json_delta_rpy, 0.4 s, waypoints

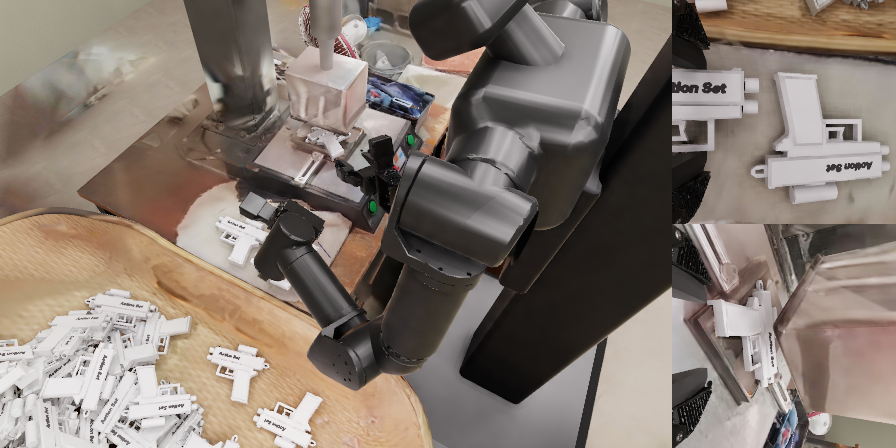R 347 -200 134, 75 -56 -34, -60 -80 1, 56. L 398 128 31, 38 3 -92, 7 -100 -1, 67. Camera -15 549 975, 28 -51 -81, -88 -48 0

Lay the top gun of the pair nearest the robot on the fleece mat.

{"right": {"position": {"x": 0.1, "y": -0.3, "z": 0.0}, "rotation": {"roll": 0.1, "pitch": -0.1, "yaw": 0.1}, "grip": 0.70}, "left": {"position": {"x": -0.1, "y": -3.2, "z": -16.2}, "rotation": {"roll": 0.2, "pitch": 0.1, "yaw": -0.1}, "grip": 1.00}}
